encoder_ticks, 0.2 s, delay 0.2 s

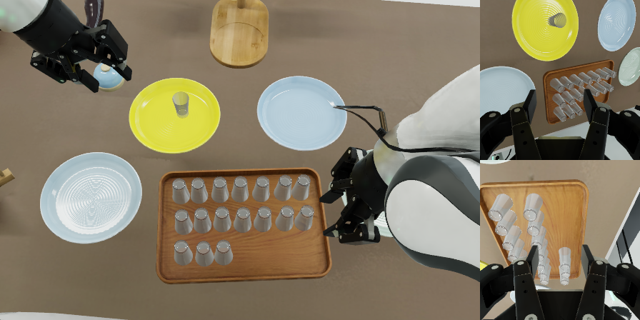R joints 31 -35 5 -158 27 132 105, 280 -130 165, -2 35 -94, -100 -7 -1, 51. L joints -32 -20 14 -134 -25 123 -7, 454 221 235, 4 -45 -89, 7 -89 46, 62. Camera -16 3 850, 49 1 -87, 6 -100 2
2405,1654,2102,255,2360,3546,3247,51,1686,1822,2210,522,1764,3447,1973,62

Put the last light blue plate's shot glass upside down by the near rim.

2418,1610,2046,234,2395,3524,3180,51,1686,1822,2210,522,1764,3447,1973,62
